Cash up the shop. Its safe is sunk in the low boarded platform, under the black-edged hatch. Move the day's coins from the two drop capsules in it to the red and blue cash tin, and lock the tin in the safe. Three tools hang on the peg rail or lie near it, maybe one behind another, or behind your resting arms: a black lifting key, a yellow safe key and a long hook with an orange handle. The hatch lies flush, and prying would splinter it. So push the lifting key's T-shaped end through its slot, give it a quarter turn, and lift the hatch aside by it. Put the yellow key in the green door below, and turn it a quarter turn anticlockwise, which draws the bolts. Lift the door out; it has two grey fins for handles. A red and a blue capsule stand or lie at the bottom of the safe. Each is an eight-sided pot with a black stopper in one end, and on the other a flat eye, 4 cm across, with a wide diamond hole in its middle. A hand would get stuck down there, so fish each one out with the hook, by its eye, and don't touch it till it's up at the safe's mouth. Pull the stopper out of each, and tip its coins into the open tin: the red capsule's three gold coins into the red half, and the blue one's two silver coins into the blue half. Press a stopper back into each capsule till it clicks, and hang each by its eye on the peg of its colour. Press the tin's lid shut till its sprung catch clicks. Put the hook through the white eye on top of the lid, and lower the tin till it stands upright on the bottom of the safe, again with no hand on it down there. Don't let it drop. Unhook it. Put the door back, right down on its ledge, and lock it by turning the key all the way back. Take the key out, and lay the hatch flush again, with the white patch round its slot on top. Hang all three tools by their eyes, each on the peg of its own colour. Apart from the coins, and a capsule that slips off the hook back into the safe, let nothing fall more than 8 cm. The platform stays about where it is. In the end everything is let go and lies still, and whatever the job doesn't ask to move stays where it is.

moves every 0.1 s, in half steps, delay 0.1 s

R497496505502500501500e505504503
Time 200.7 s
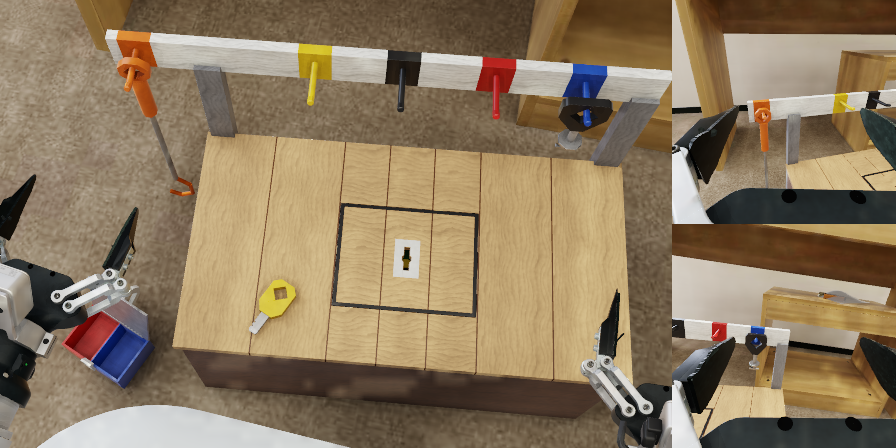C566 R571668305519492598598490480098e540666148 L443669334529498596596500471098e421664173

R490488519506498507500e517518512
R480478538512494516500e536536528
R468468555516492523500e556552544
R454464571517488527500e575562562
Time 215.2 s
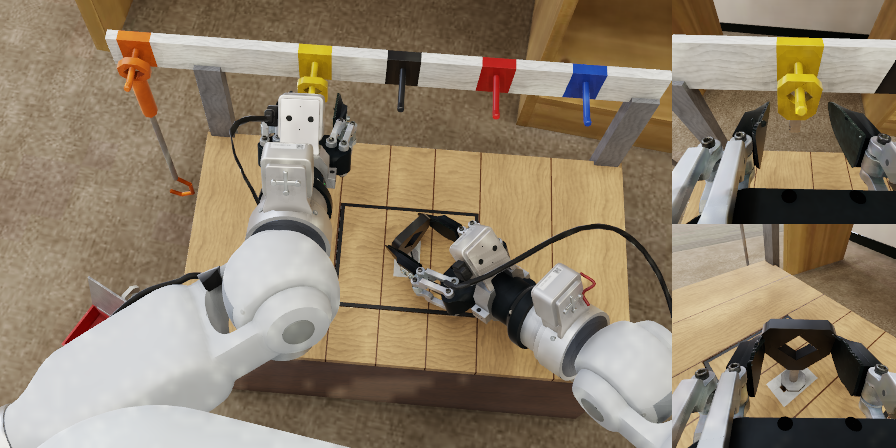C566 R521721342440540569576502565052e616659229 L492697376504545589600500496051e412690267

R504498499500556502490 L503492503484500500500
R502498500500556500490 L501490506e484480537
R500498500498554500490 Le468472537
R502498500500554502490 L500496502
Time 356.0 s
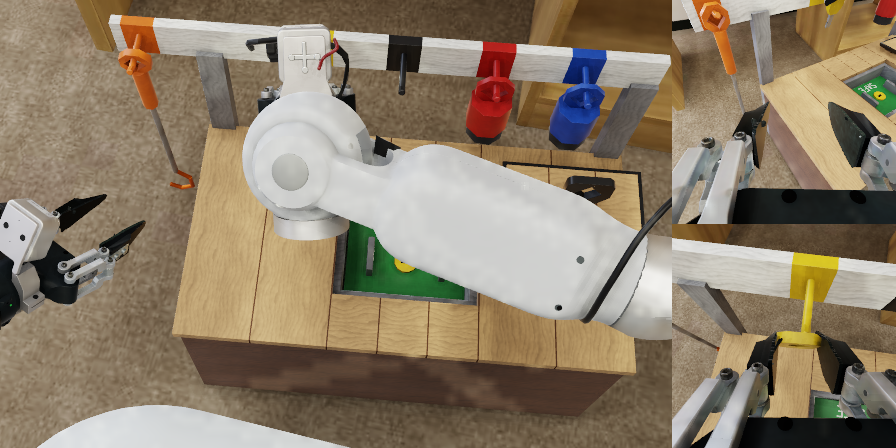C566 R492695372498574567600501502032e577645291 L446695341550546573583499444051e358621222

R510510508
R510510508
R510510506
R510510506
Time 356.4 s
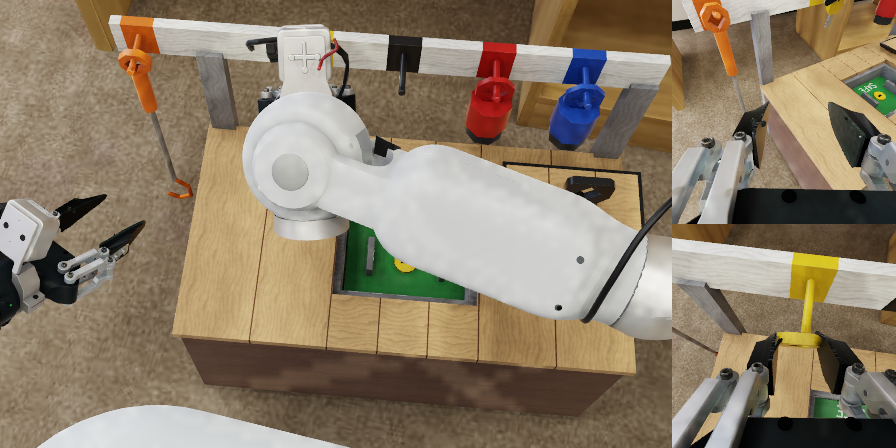C566 R492695372498574567600501502032e577645291 L446695341550546573583499444051e358621222

R510510508
R510510508
R510510506
R510510506
R510510508
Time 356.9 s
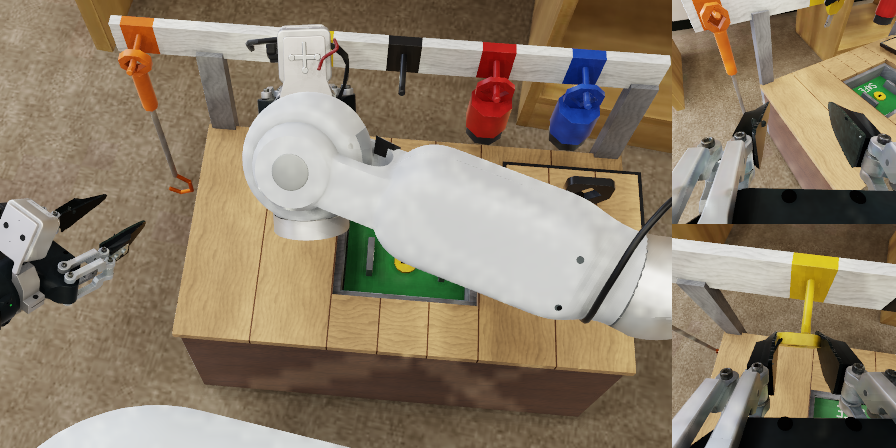C566 R492695372498574567600501502032e577645291 L446695341550546573583499444051e358621222

R510510508
R510508506
R510508506
R510510508
R510510508
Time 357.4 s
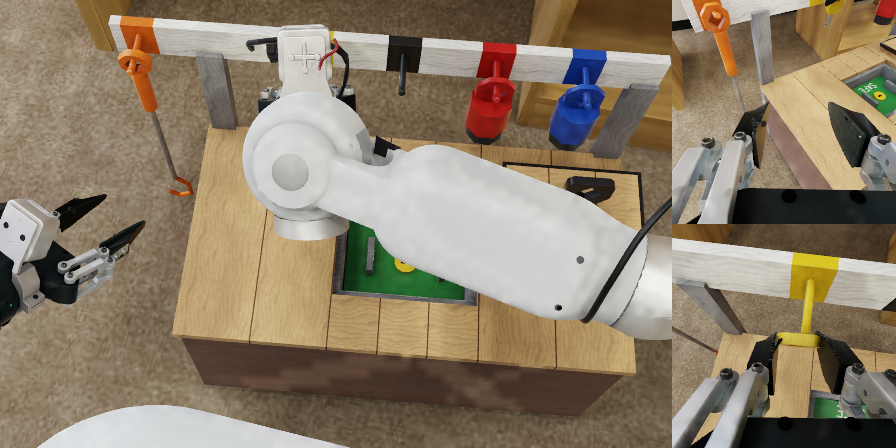C566 R492695372498574567600501502032e577645291 L446695341550546573583499444051e358621222

R510508506
R510508506
R510510508
R510508508
R510508506
R510508506
R510508508
R509510504
R510510500
R510510498
R509510496e511478503
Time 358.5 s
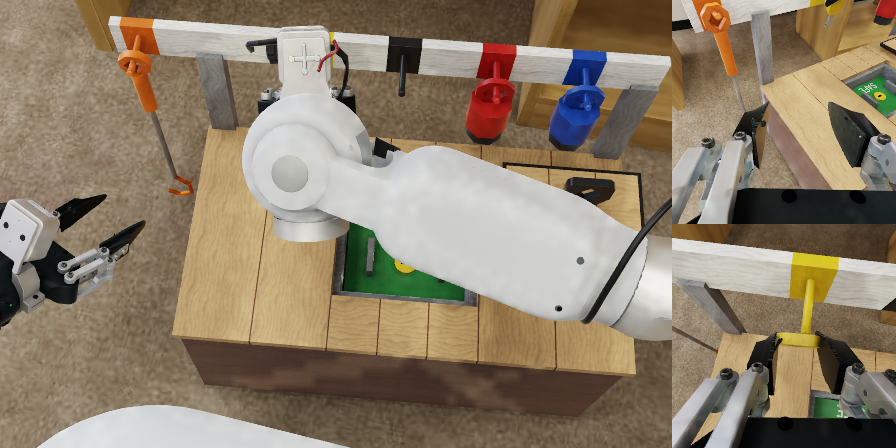C566 R492695371498574567600501501032e577645291 L446695341550546573583499444051e358621222

R509510496e512472505
R508508498
R508508500
R508508500
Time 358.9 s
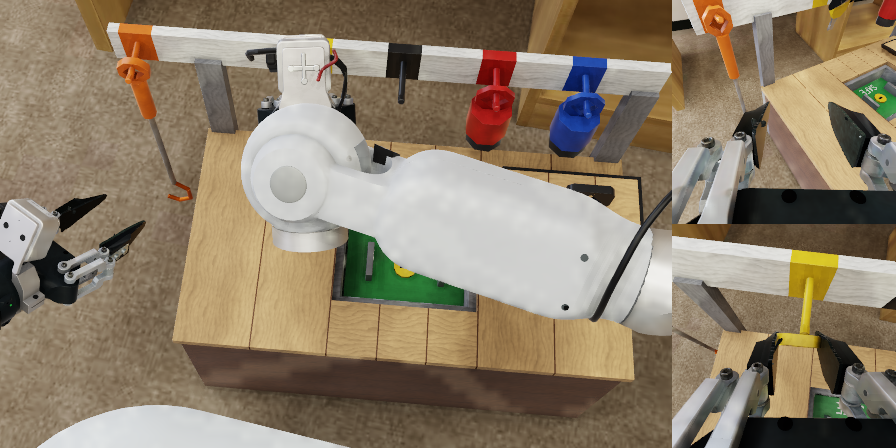C566 R492696369498574567600501501032e578641292 L446695341550546573583499444051e358621222

R508508498e507482502
R508506498e507478504
R507506502
R507504504
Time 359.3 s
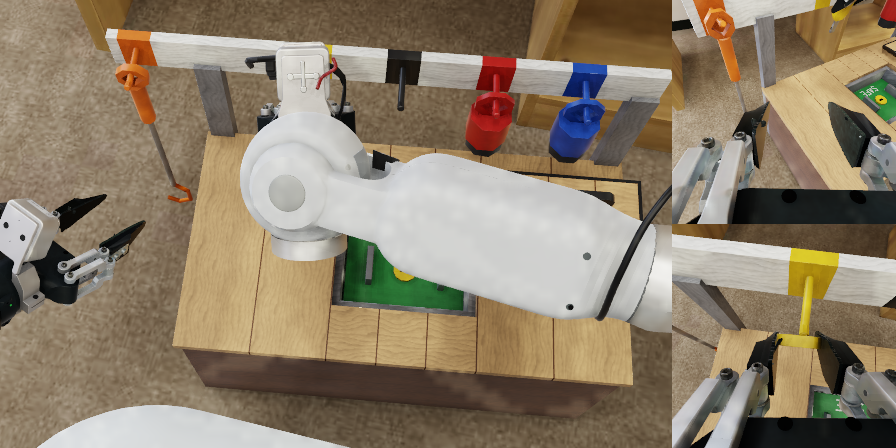C566 R492696368498575567600501501032e578639292 L446695341550546573583499444051e358621222

R507504502
R506504501e507482502
R506502499e507476504
R505498495
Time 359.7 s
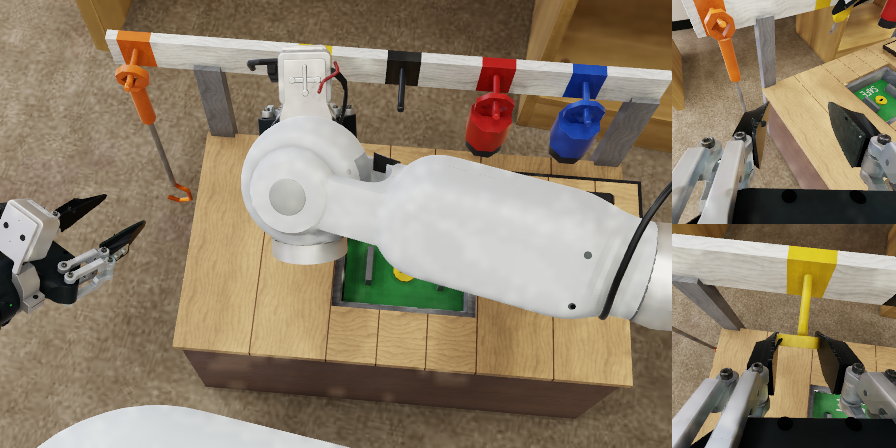C566 R493697367499574567600502500032e579638292 L446695341550546573583499444051e358621222

R503494489
R503494485
R501492485
R501492485e507474504
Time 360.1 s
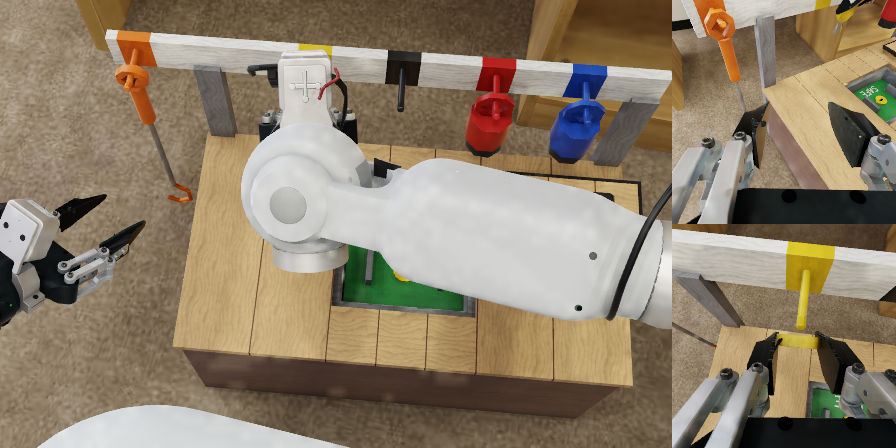C566 R493696365499574567600501501032e579636293 L446695341550546573583499444051e358621222

R502494491e505474505
R504494499
hold
hold
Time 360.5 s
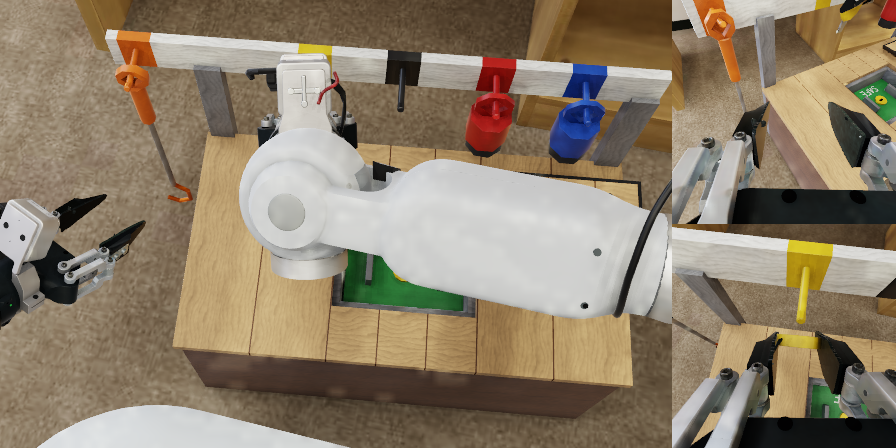C566 R493695364499574567600501500032e580633293 L446695341550546573583499444051e358621222

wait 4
R500502500492498500490
R500502500482496500490
R502494508480498501490
R500492510480500501490e491462513
R498494509480498501490e485456514
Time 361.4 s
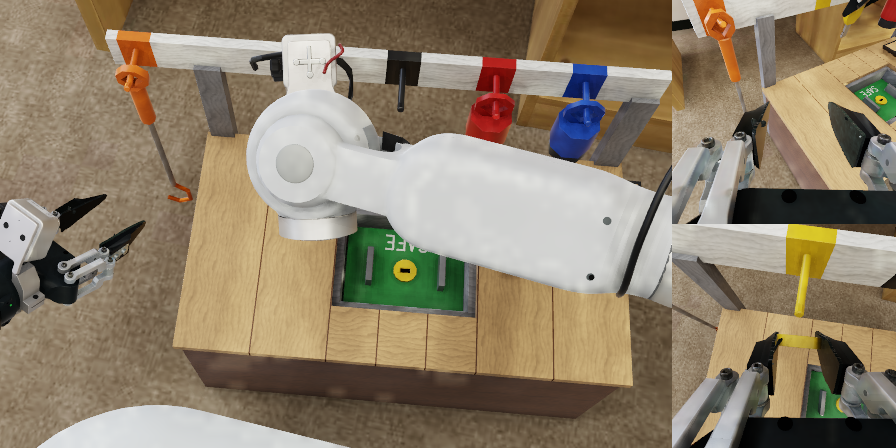C566 R493696363497583556600502502032e579630294 L446695341550546573583499444051e358621222

R503492512481498498490
R502496510489500498490
R498496509
hold
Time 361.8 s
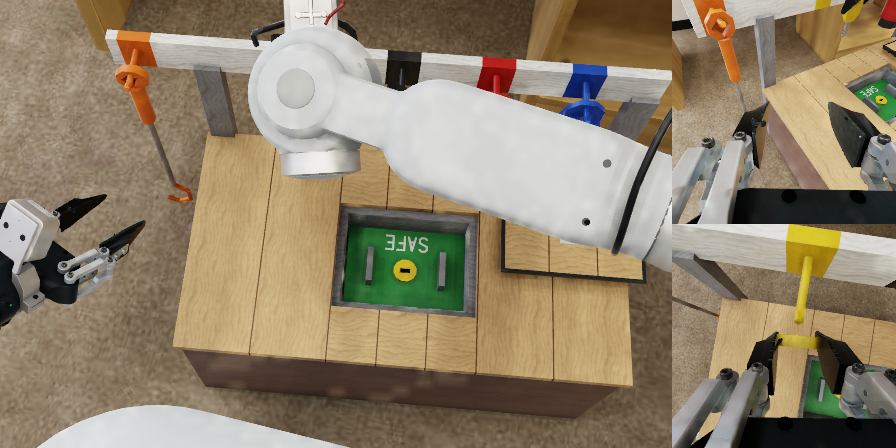C566 R493695364497588547600502503032e577625296 L446695341550546573583499444051e358621222

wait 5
R501498506
R500496510
R499496513
R499498513e495468505
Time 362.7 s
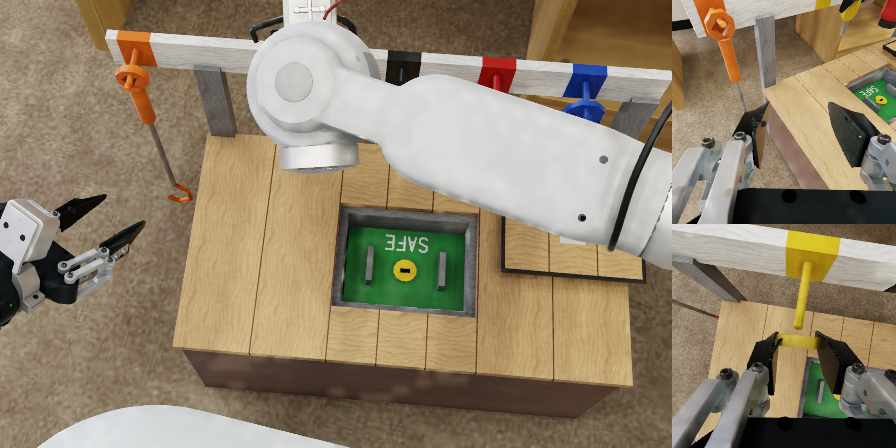C566 R493695366497588547600501503032e577624296 L446695341550546573583499444051e358621222

R499500513e495464505
R506498515
R503502514
R501504512
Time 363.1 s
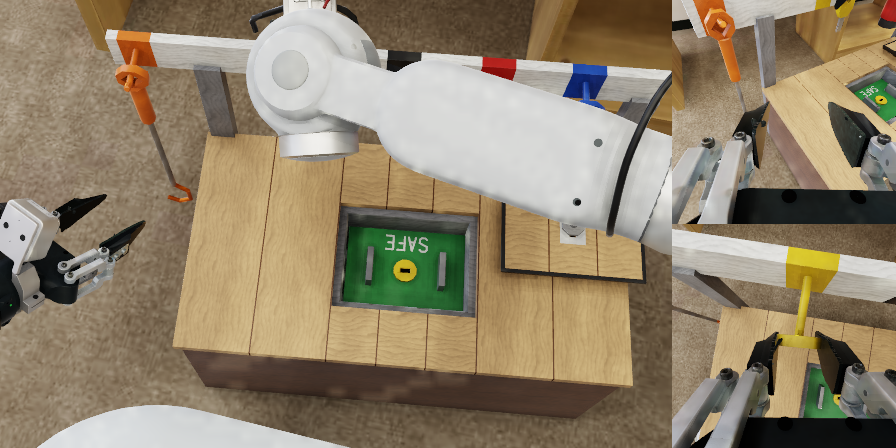C566 R493695368497588547600502503032e576620297 L446695341550546573583499444051e358621222

R501504514
R501504514e495486503
R502504508e497484503
R502500510
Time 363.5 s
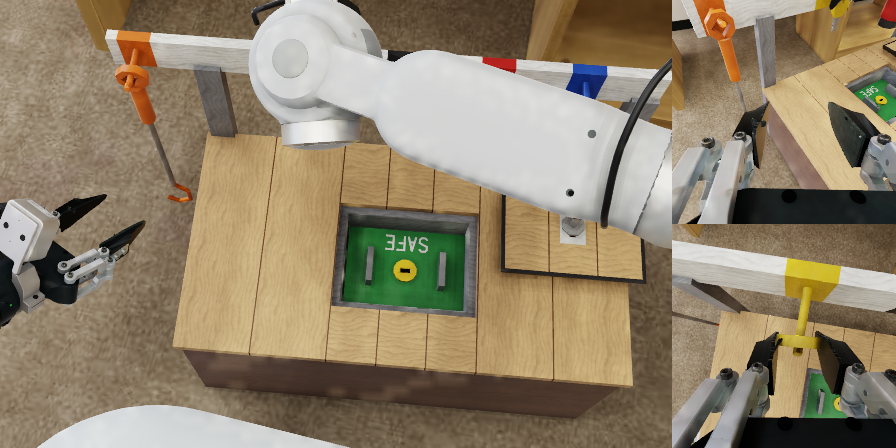C566 R493696371497588547600502503032e575619298 L446695341550546573583499444051e358621222

R501502512
R500502510
R502504508
R500504508
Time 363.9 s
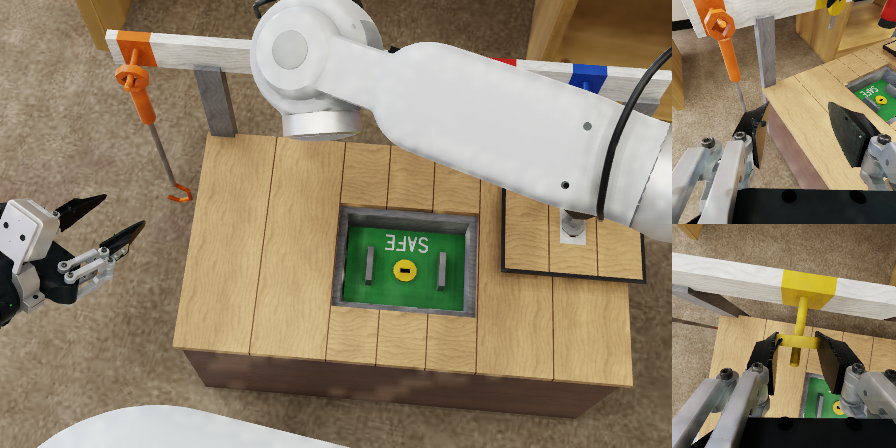C566 R494696373497588547600502503032e574618298 L446695341550546573583499444051e358621222

R501506504
R500508500
R500506498
R500504498
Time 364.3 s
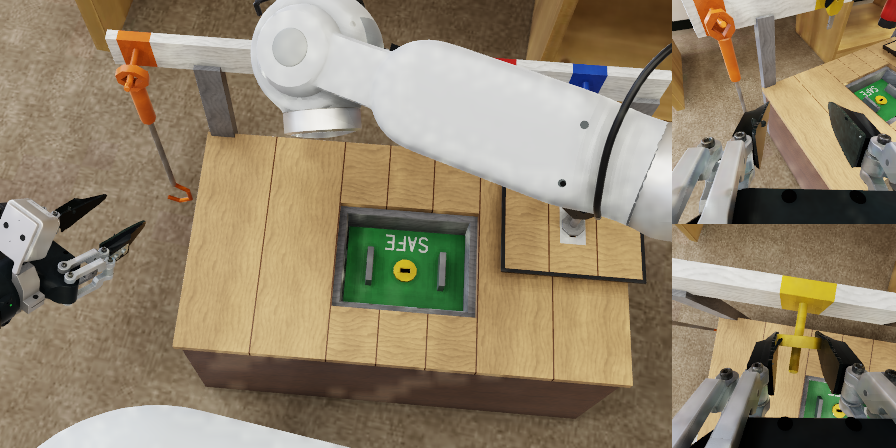C566 R494696373497588547600502503032e573618298 L446695341550546573583499444051e358621222

hold
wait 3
R500502500500500500533
R500502500500500500533
R500502500500500500529
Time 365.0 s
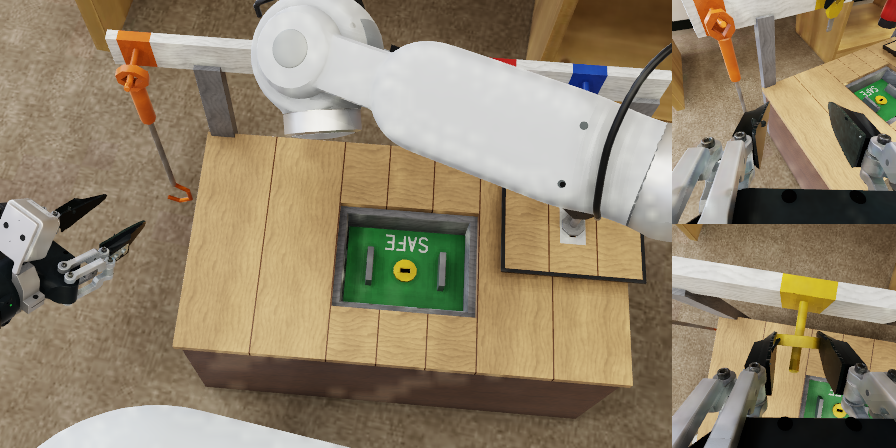C566 R494697373497588547600502503043e573619298 L446695341550546573583499444051e358621222

R500500500500500500511
hold
hold
hold
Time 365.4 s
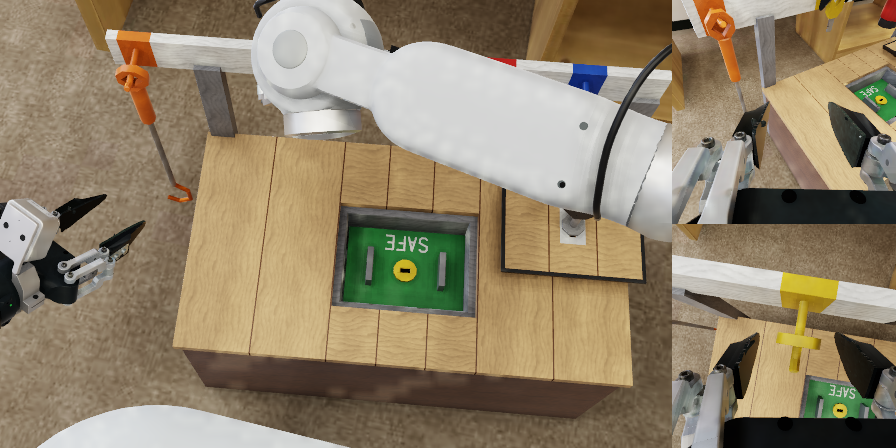C566 R494697373497588547600502503063e574618298 L446695341550546573583499444051e358621222

hold
R501470485
R503440470
R519432444513502501500
R541444422525504500500
R565480406527502500500
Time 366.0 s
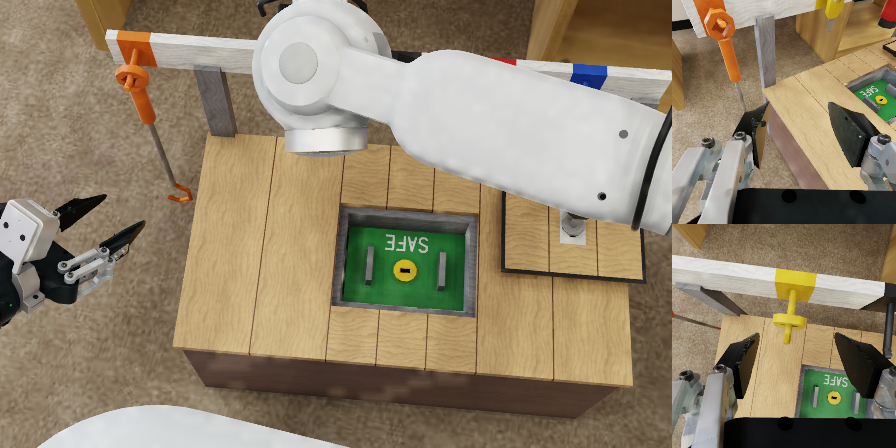C566 R497687366498585552600502500063e580615295 L446695341550546573583499444051e358621222

R580500408527502502500
R600526420523500501500e600500430
R605542431520498499500e598502420
R614544443520500497500
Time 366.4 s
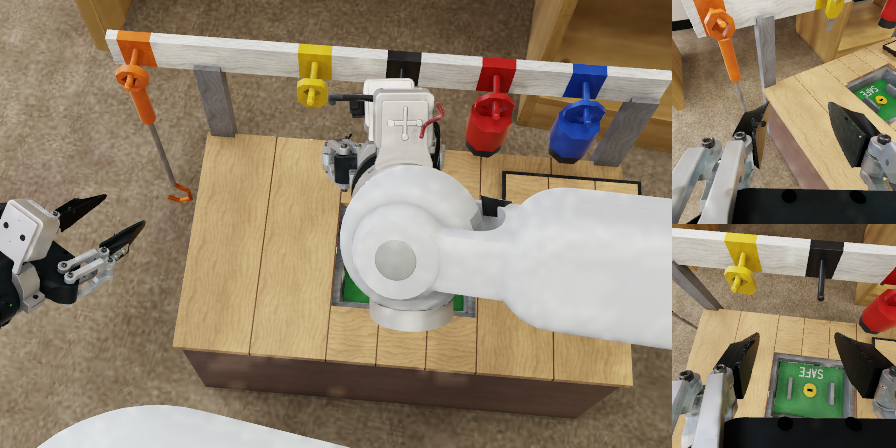C566 R513687351498572569600503500063e600615283 L446695341550546573583499444051e358621222

R611546442518502500500
R615550447518504500500
R618554451516506500500
R620558458516508500500
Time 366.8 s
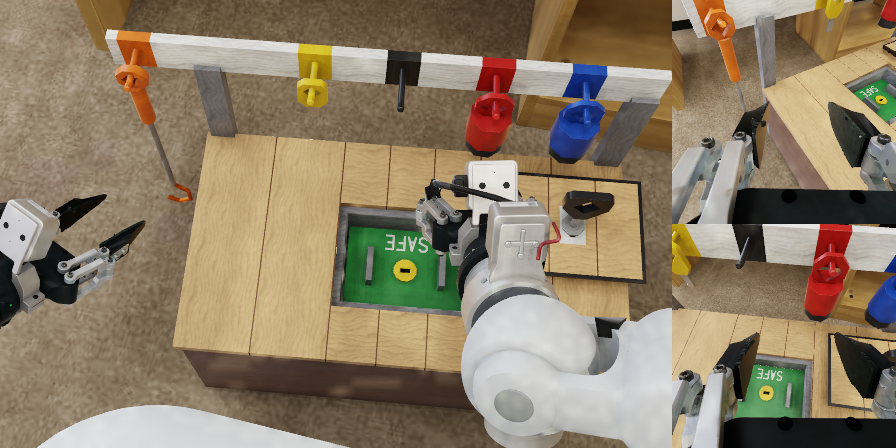C566 R535694343499559581600502499063e616619264 L446695341550546573583499444051e358621222

R621558464518510500500e550532391
R617560471516512498500e537532407
R616560478514514499500
R596546487512510499500
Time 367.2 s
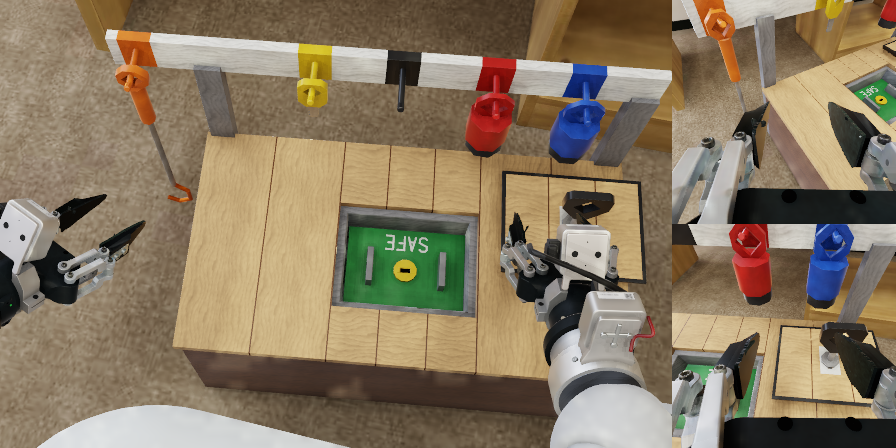C566 R557704338504546589600503494063e625624245 L446695341550546573583499444051e358621222

R580540489510510498500
R544522493506506499500
R517514494
hold
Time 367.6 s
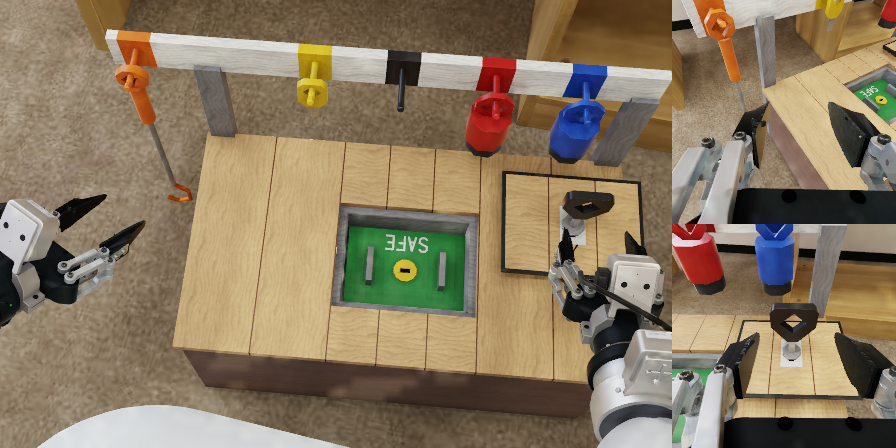C566 R569710336508540591599503490063e627626239 L446695341550546573583499444051e358621222

hold
hold
hold
hold
hold
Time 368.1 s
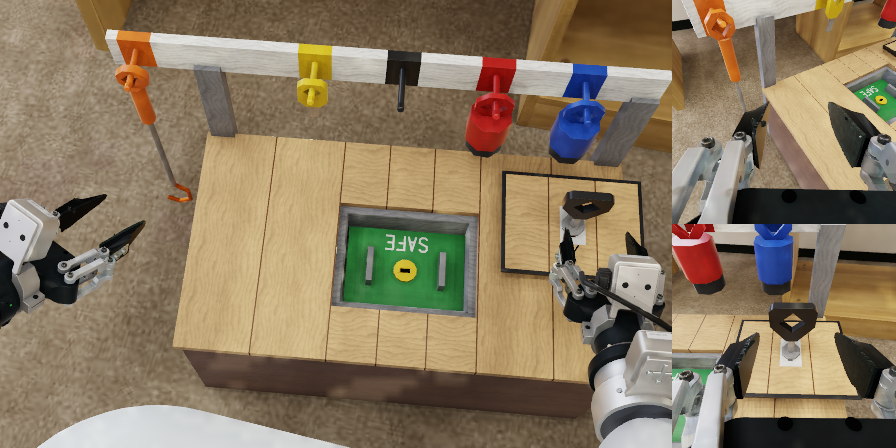C566 R569710336508540591599503489063e627626239 L446695341550546573583499444051e358621222

hold
R502510524500500500510
R504522549500498500510
R501522555501498498507
R501518547
R497518540
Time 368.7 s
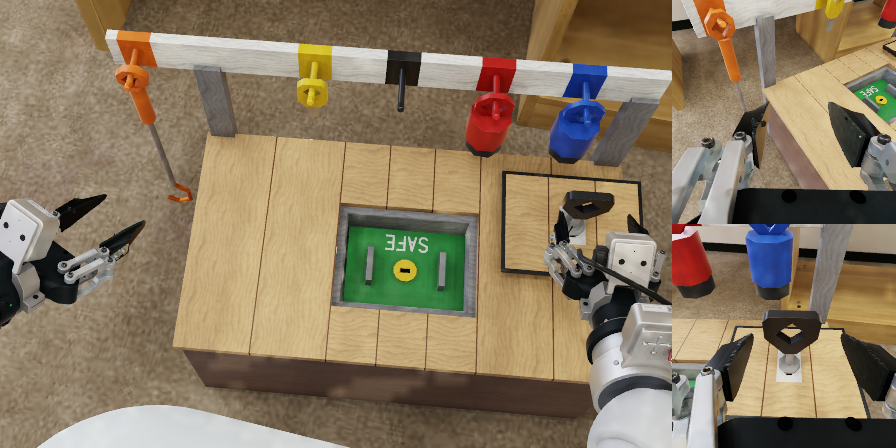C566 R570714344508540591599502490073e625628244 L446695341550546573583499444051e358621222

R499514537
R499508521e495512505
R498502507e499508496
hold
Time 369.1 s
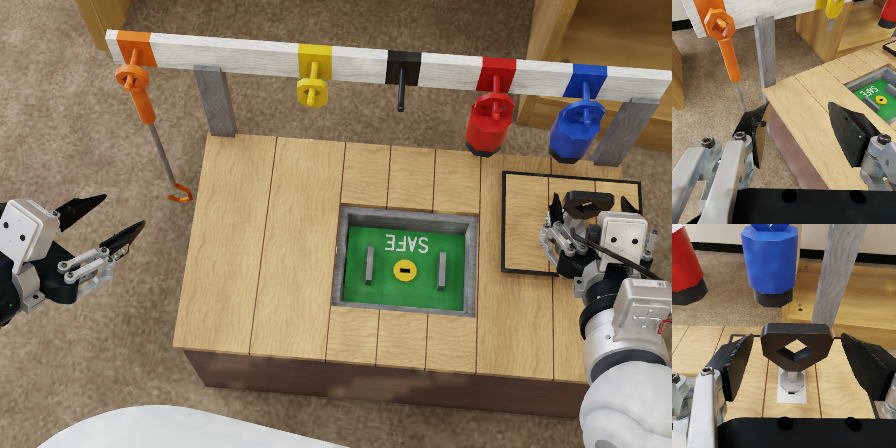C566 R570716349508540591599502490073e623630248 L446695341550546573583499444051e358621222

hold
hold
hold
R500500500500500500460
R500500500500500500460
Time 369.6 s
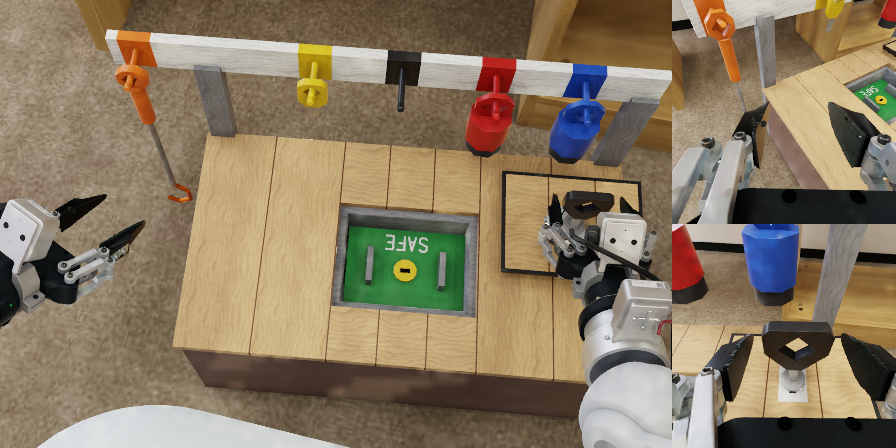C566 R570716349508540591599502490068e623630247 L446695341550546573583499444051e358621222

R500500500500500500460
R500500500500500500460
R500500500500500500460
R500500500500500500460
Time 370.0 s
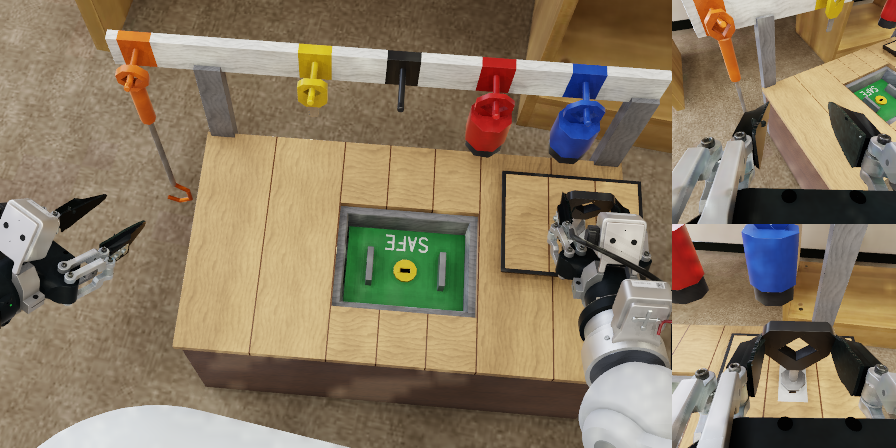C566 R570716349508540591599502490052e623630247 L446695341550546573583499444051e358621222

R500482500
R500462500
R464460494
R426466493
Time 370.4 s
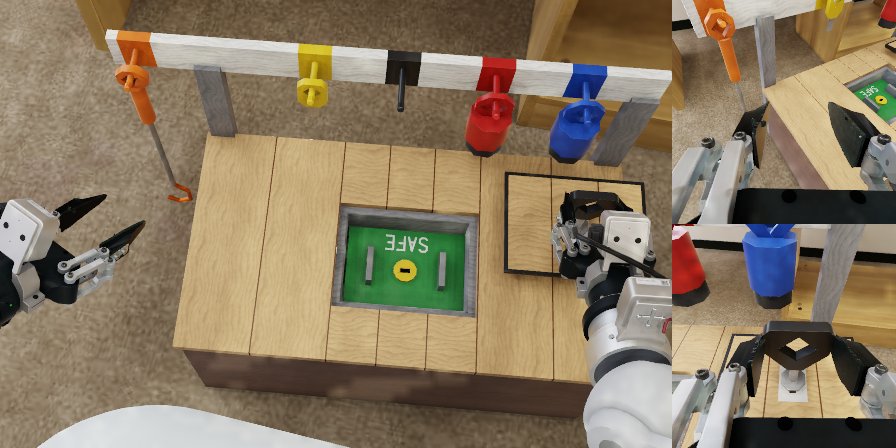C566 R570713348509541591599501489052e623629247 L446695341550546573583499444051e358621222

R386484487
R376494483
R373498479
R376496481e446560556
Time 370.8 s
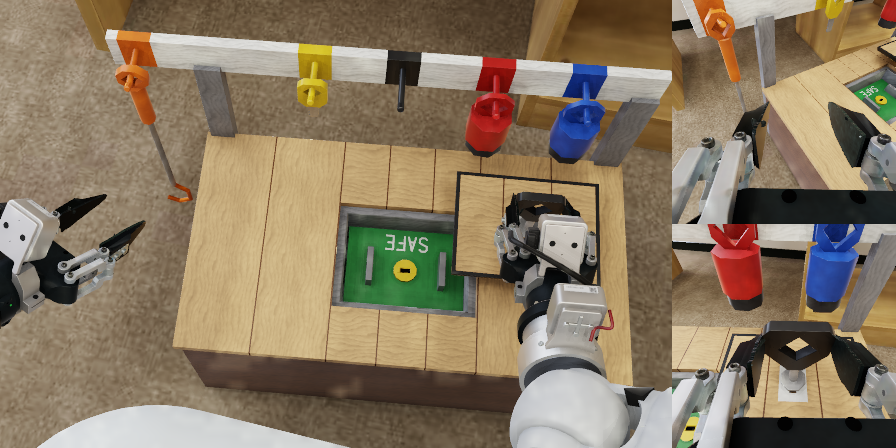C566 R552711346510540591599501489052e617635257 L446695341550546573583499444051e358621222

R376496481e440566550
R378500480
R393508483
R415516488
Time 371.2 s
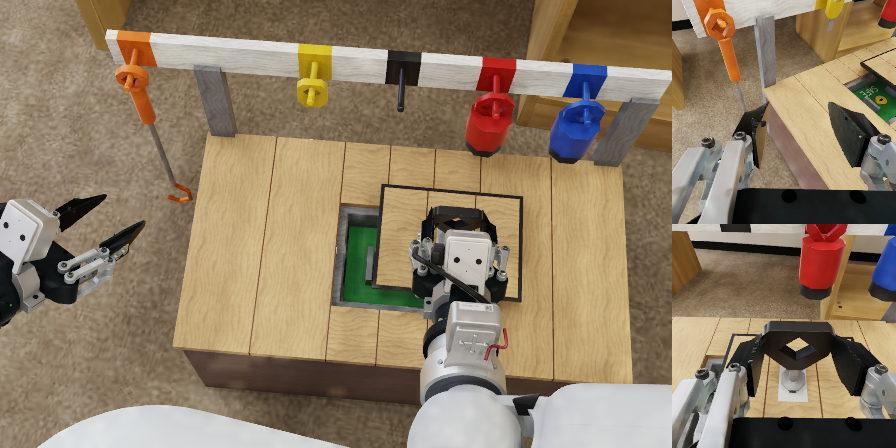C566 R530711342509540591599502489052e606646267 L446695341550546573583499444051e358621222

R453528493e468554495
R477534497e486550477
R498526499
R502508501
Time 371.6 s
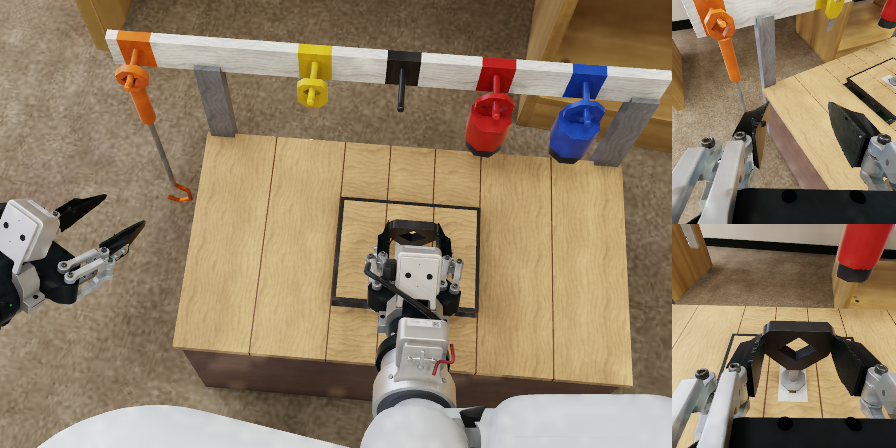C566 R521716340508540591600502490052e599655269 L446695341550546573583499444051e358621222

R499496502
R499496502
R499496502
R499496502
hold
R498498500
R498500500
R498506500
R498508500e503522477
R498512499e503528470
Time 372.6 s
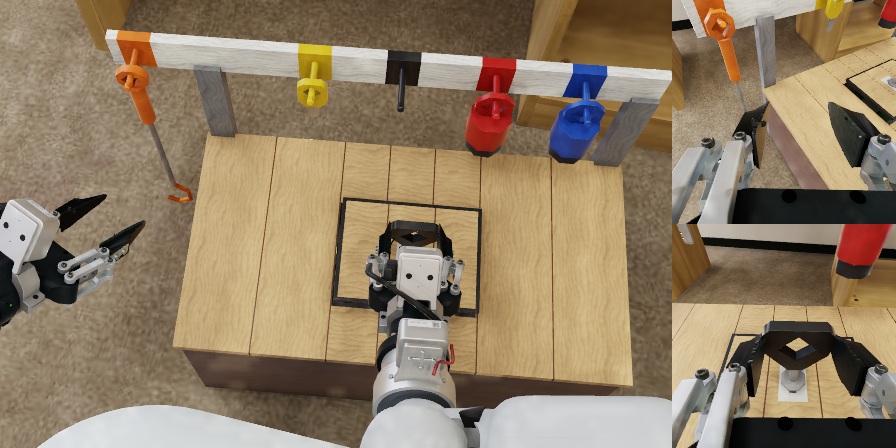C566 R521717341508540591600502490052e599657268 L446695341550546573583499444051e358621222

R503518497
R504516499
R502514500
R500510498e501520477
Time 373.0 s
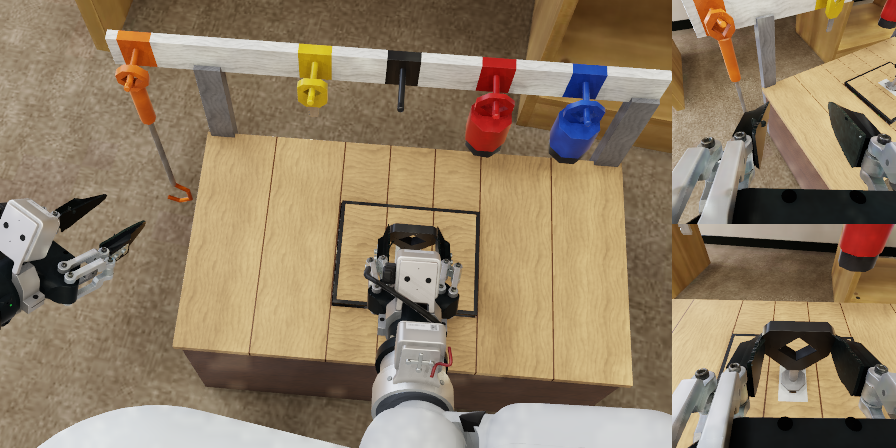C566 R521719341508540591599502490052e599661264 L446695341550546573583499444051e358621222

R499510496e502524473
R503508497
R502506500
hold
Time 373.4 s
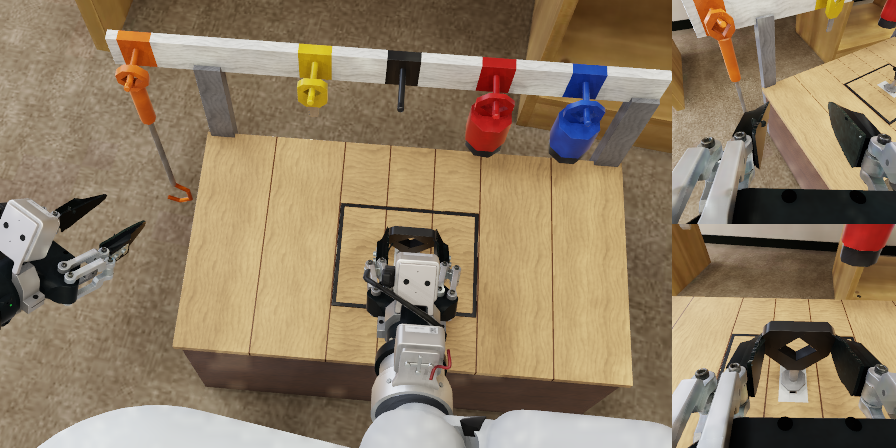C566 R521721341508540591600502490052e600663261 L446695341550546573583499444051e358621222

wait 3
R498502500500488500490
R497502503500478500490
R500500500500464498490
R498500499500452498490
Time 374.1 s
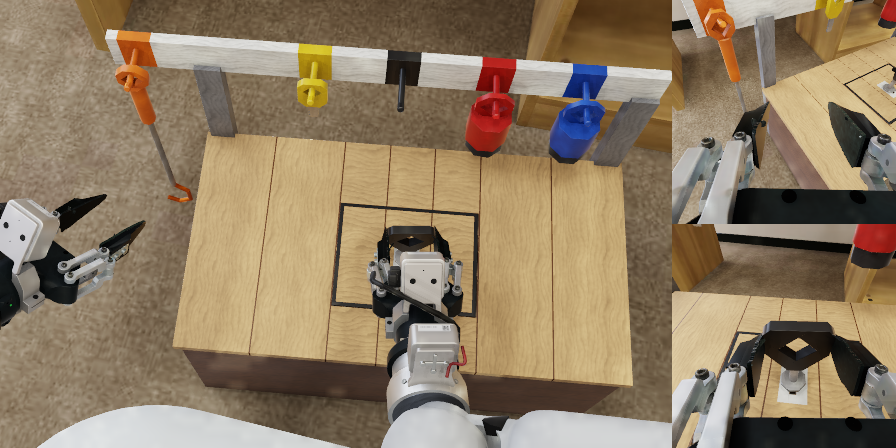C566 R521721341497540592600502502052e604659259 L446695341550546573583499444051e358621222

R499500494500448498490
R499500494500446498490e559432457
R501500496500446500490e548438461
R503500495500446500490
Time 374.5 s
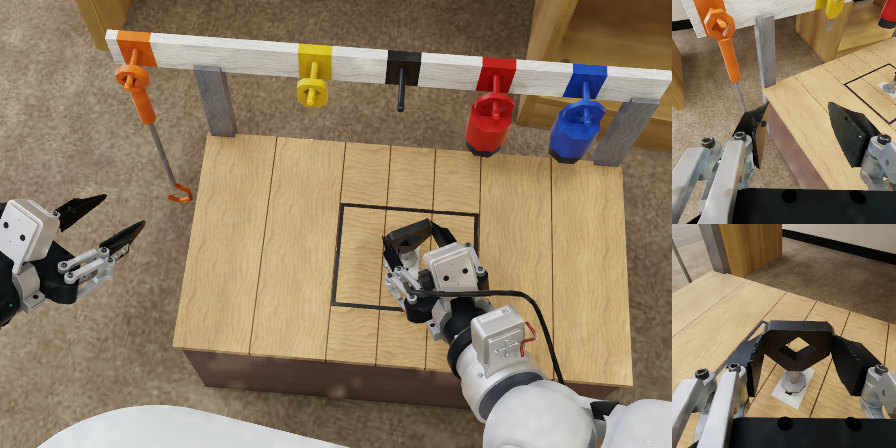C566 R520721341463540584592502540052e616645252 L446695341550546573583499444051e358621222

R503500497500446498490
R503502497500446498490
R503500497502446500490
R503502497502446500490
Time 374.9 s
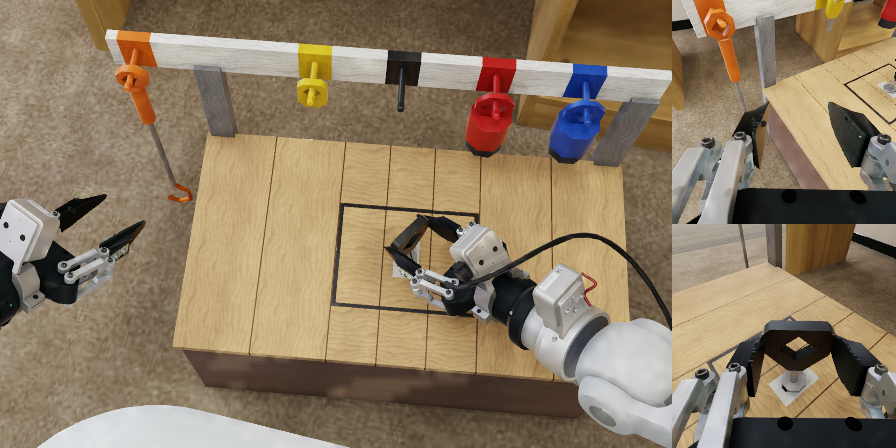C566 R520721341432539562569502573052e620636251 L446695341550546573583499444051e358621222

R502504500500446498490
R500504500500446498490
R500502502501452498490
R500502502501456498490
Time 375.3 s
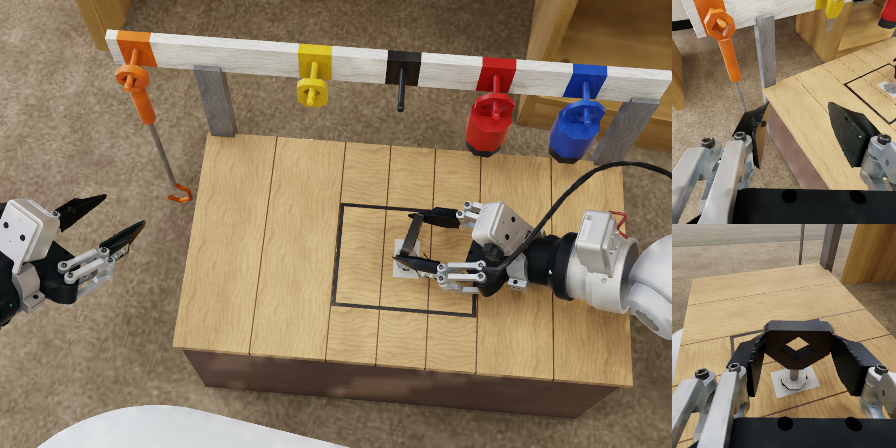C566 R520721341414539531535502594052e616634260 L446695341550546573583499444051e358621222

R500502502500464500490
R501504504500470500490
R501504504500484500490
R501504506
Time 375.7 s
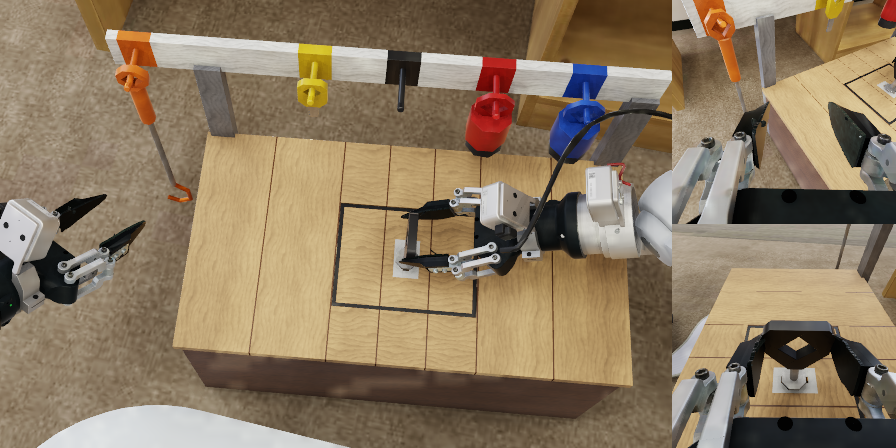C566 R520721341409539509511502599052e610635269 L446695341550546573583499444051e358621222

hold
hold
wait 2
R500490500
R500482498
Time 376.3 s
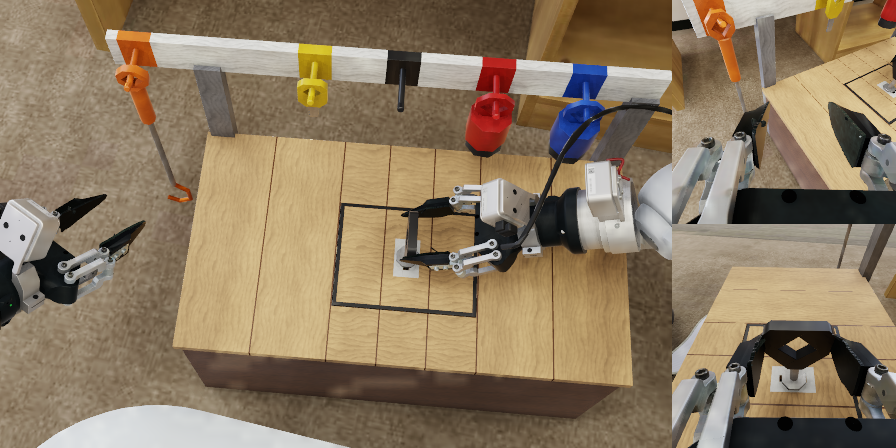C566 R520721341408539508510502599052e609636270 L446695341550546573583499444051e358621222

R500472500
R500468502
R499452504500510500490
R499438504500522500490
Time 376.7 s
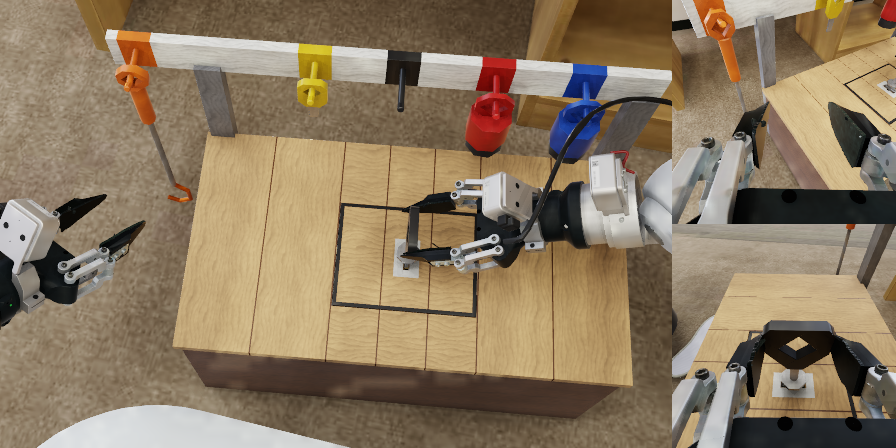C566 R520716342409540509511503599052e611633268 L446695341550546573583499444051e358621222

R498444509500536500490
R495458514500546500490
R490466511499550502490
R488468511499552502490
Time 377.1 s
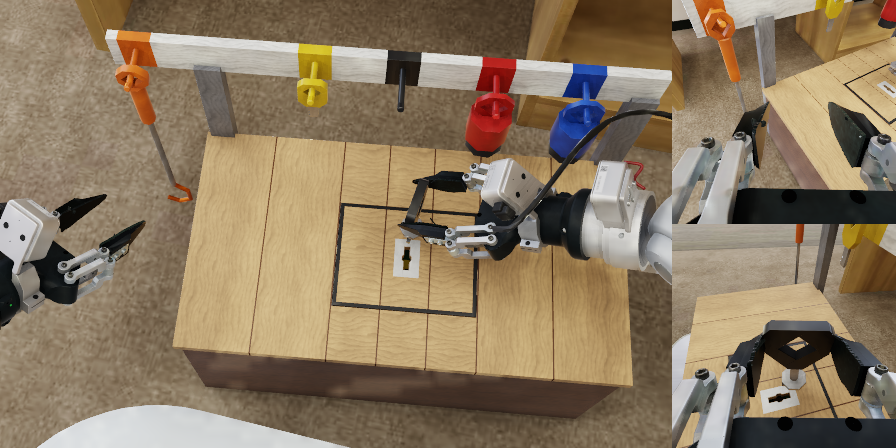C566 R521707346416541536541502591052e619627258 L446695341550546573583499444051e358621222

R486468510500552502490
R483470508500552502490e512520466
R483470508499552502490e502528483
R482470511499552504490
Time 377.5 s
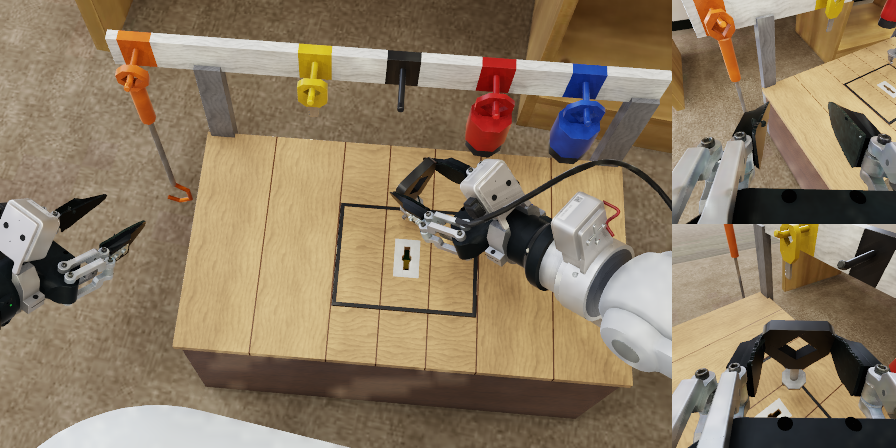C566 R521702350438541568574501567052e622629251 L446695341550546573583499444051e358621222

R480470511501550504490
R473472509499550502490
R475474516499550502490
R473474525501550504490
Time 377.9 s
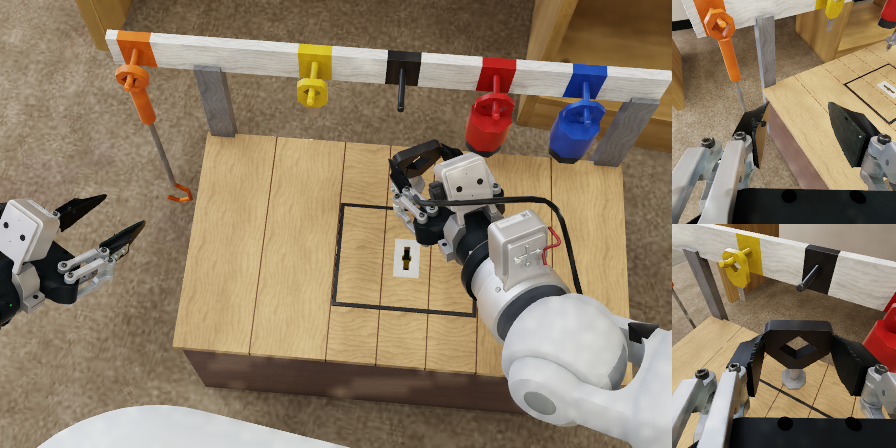C566 R521697354471540587595501531052e617636257 L446695341550546573583499444051e358621222

R479482530501546504490
R479488532500540502490
R487492530500530502490
R487492524500522502490
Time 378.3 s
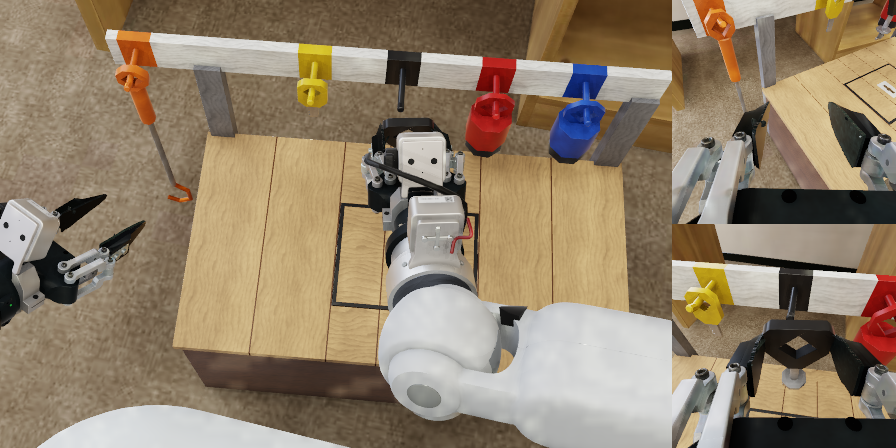C566 R518694360501540592600502498052e603647271 L446695341550546573583499444051e358621222

R497496513500514500490e470524513
R493498504e488516501
hold
hold
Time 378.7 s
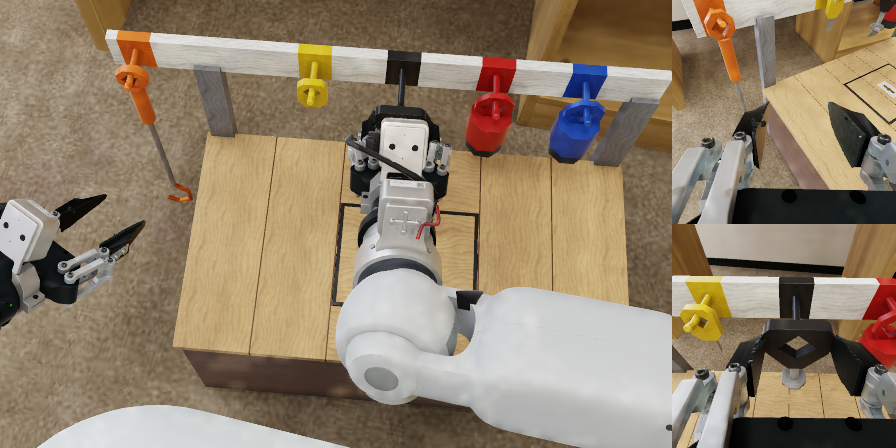C566 R517693362508540591599503490052e597651275 L446695341550546573583499444051e358621222

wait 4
R501500506
R501500512
R502502516
R502502516
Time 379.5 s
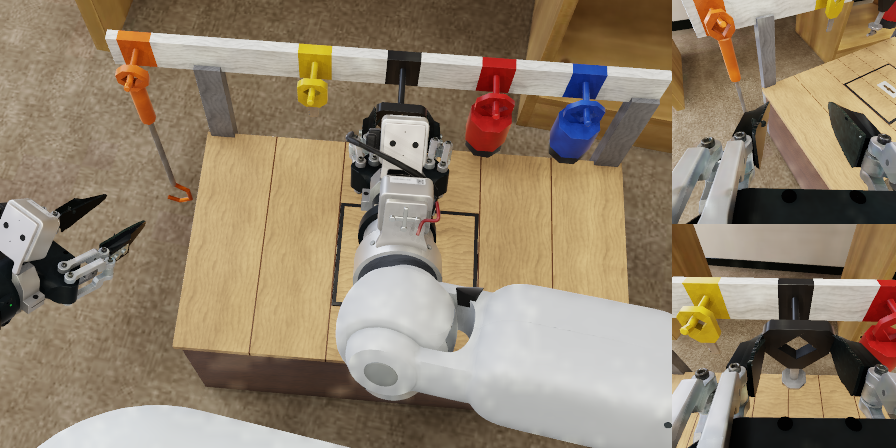C566 R517694364508540591599503490052e596651275 L446695341550546573583499444051e358621222

R502500516
R501498514498500500490
R502498516
R502498518e499506496
